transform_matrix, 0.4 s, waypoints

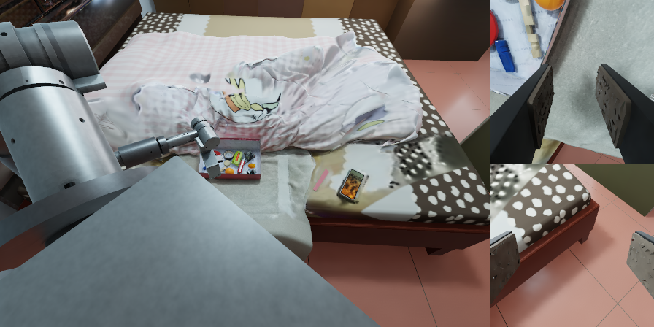R 729 -409 272, 74 -1 -68, -1 -100 0, 78. L 389 517 121, 8 5 -100, -42 -90 -8, 31. Base. Head 42 53. Camera 68 41 914, 45 41 -80, 67 -74 0
right matrix: 0.677 -0.013 0.736 0.729 -0.011 -1.000 -0.007 -0.409 0.736 -0.004 -0.677 0.272; gripper: 0.078
left matrix: 0.903 -0.422 0.084 0.389 -0.427 -0.903 0.051 0.517 0.054 -0.082 -0.995 0.121; gripper: 0.031
base: 0.000 0.000 0.000
head: 0.729 0.924

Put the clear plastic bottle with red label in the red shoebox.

right matrix: 0.677 -0.012 0.736 0.729 -0.011 -1.000 -0.006 -0.409 0.736 -0.004 -0.677 0.272
left matrix: 0.823 -0.567 0.011 0.265 -0.568 -0.823 0.010 0.461 0.004 -0.014 -1.000 0.108; gripper: 0.046
head: 0.728 0.924
